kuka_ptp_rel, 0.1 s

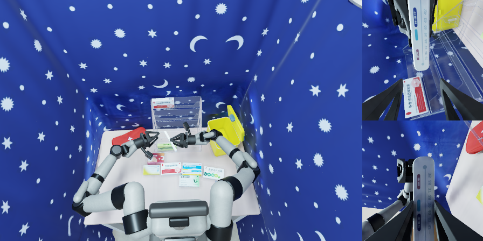R joints -41 38 -50 -82 107 54 -42, 438 22 252, -2 100 2, 12 2 -99, 29. L joints -12 62 -21 -114 -51 -37 9, 468 106 269, 46 -88 -15, 7 20 -98, 54. Camera -122 0 1321, 55 -3 -84, -5 -100 0

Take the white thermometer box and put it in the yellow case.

R: PTP_REL {A1 -2.92, A2 2.74, A3 -0.33, A4 -1.06, A5 -0.21, A6 0.77, A7 3.65}
R: GRIP(24.7)
L: PTP_REL {A1 0.44, A2 2.62, A3 -1.07, A4 -1.92, A5 4.37, A6 3.05, A7 -4.45}
L: GRIP(55.1)
